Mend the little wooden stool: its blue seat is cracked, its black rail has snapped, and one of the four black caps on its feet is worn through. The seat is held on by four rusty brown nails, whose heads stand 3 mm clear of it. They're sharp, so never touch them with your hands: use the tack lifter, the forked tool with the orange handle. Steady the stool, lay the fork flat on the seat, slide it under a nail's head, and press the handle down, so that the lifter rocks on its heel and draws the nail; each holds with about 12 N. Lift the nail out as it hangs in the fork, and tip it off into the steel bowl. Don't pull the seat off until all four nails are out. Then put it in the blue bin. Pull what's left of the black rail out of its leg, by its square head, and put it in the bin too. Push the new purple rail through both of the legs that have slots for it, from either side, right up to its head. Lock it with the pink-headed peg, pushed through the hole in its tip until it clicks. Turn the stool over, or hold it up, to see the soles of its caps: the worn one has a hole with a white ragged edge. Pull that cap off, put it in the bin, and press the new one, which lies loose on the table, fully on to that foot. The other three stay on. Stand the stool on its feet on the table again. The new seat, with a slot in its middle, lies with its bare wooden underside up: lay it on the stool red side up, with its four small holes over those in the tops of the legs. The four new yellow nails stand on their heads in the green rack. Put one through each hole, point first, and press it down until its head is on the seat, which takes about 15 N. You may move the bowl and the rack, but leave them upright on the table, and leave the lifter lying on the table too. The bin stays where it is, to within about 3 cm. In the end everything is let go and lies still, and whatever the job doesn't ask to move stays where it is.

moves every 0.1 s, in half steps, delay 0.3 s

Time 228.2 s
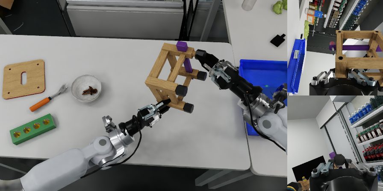C563 R533640357426481565556536575028e631635234 L518677336583472548468405500024e386675254

R500500500
hold
hold
hold
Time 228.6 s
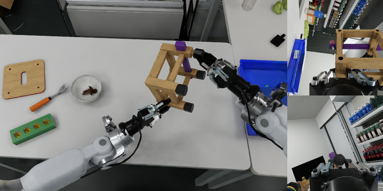C563 R532640358426481565556536575028e630636235 L518677336583472548468405500024e386675254

hold
R494502498
R492502495
R488504495
R484506497
R482508497
R482508497
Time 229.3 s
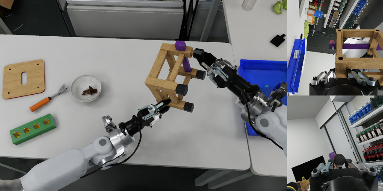C563 R532640358426481565556536574028e630636235 L518677336583472548468405500024e386675254

R486508495
R487506493
R489506493
R489506493
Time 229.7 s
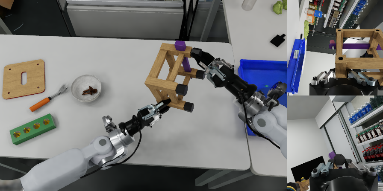C563 R530640359427481565557536574028e630637236 L518677336583472548468405500024e386675254

R489506493
R489506493
R489506493
R489506493
R495504492
R501504490
R503504490
R507502491
R509500493 L498500504
R511500493 L498500506
R508500495 L497500506
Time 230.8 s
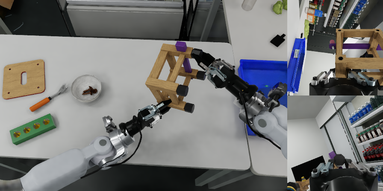C563 R531641358426481565556536575028e630637236 L519677336583472547468405500024e386675254

R504500498 L495500506
R504500498 L493500507
R504500498 L493500507
R504500498 L495500506
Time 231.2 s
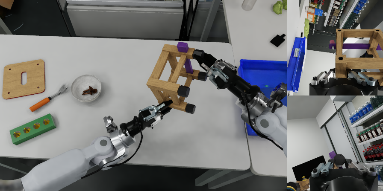C563 R532641357426481564556536575028e630636235 L520677335584472547468405501024e386675254

L497500506
L496500504
L498498504
hold
hold
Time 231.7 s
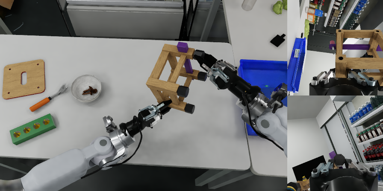C563 R532641357426481564556536575028e630636235 L519677336584472547468405501024e386675254

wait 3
R497500506
R493500511
R495500508500502500521
R496500504500502500521 L502498496
R498500502500500500519 L503500494
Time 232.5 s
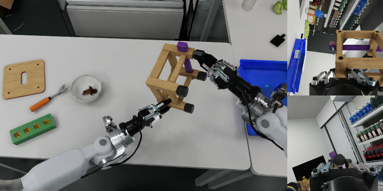C563 R532640357426481564556536575028e630636235 L519677336583472548468405501024e386675254

R498500502500500500506 L505504492
R512496495 L505504492
R523492490 L503504492
R538494473500500496500 L503502494
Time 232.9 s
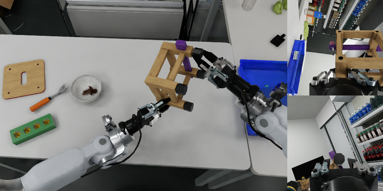C563 R532640358426481565556536575048e630636235 L518677337583472548468405500024e386675254

R543498458501500492500
R536512447501500486509 L498506504511504511490
R521524442501500482509 L495512508522506524490
R515530441501498482512 L488516519524506528490
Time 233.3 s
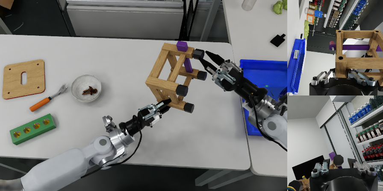C563 R538640354426482565557535575048e632634230 L519677336583472548468405500024e386674254

R517530442501498482507 L488516519524506528490
R518528446501498484509 L490516519527506530490
R514524449501500484506 L490514519527506530490
R512524451501500484508 L490514519524506528490
